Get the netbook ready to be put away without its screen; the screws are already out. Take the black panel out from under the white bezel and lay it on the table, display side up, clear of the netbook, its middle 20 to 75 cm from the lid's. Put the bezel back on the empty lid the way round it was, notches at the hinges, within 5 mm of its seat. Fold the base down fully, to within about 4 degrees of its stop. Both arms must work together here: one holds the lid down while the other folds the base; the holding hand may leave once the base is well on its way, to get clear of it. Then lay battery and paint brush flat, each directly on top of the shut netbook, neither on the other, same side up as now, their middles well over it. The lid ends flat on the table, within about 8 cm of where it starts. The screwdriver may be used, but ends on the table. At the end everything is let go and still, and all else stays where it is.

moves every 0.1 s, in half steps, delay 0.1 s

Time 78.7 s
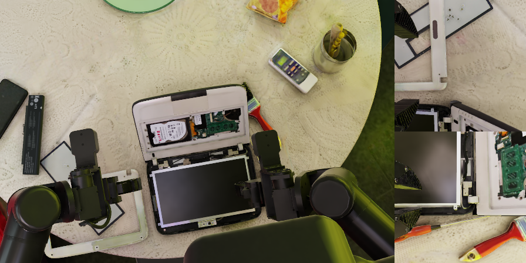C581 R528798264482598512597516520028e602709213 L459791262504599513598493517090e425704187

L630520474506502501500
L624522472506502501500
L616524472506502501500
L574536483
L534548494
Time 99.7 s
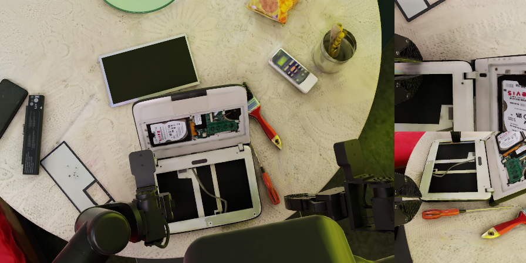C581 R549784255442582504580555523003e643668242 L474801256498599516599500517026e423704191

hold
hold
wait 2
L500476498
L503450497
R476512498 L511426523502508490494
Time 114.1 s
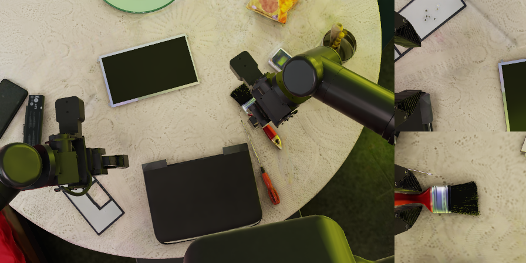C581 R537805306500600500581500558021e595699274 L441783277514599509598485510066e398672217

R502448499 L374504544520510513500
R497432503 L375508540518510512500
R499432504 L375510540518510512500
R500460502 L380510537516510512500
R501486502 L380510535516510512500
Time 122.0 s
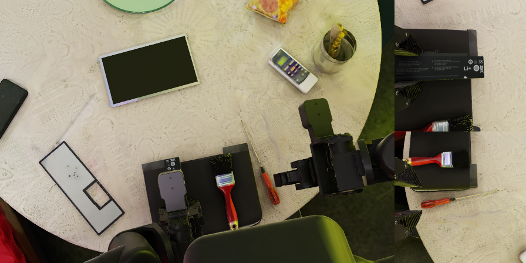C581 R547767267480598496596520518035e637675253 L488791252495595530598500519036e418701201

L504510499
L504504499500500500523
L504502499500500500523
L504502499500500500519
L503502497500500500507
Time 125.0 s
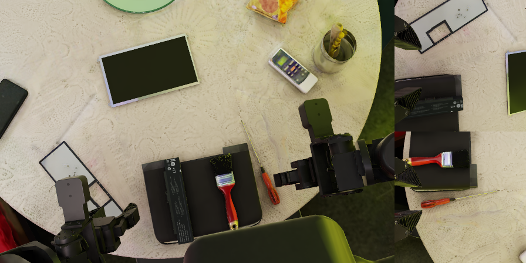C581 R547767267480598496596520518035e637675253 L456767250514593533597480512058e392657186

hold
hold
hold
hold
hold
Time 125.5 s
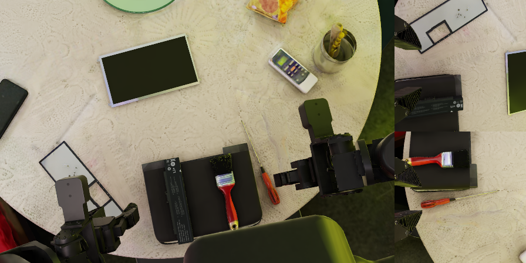C581 R547767267480598496596520518035e637675253 L456766250515593533597480512058e392657186

hold
hold
hold
hold
hold
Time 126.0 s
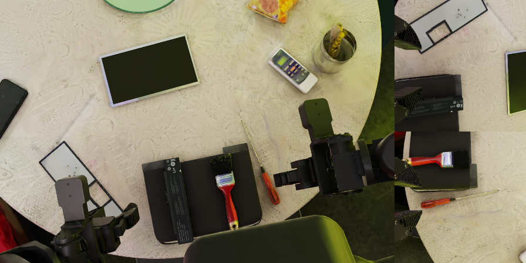C581 R547767267480598496596520518035e637675253 L456766250515593533597480512058e392657186

done
